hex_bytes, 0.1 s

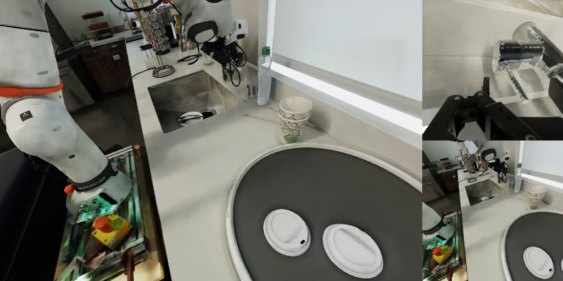R 61 304 891, 15 80 57, -64 -36 68, 69. Camera 435, -10 67 73, 99 15 0

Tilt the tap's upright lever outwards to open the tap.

80180080F800800800377
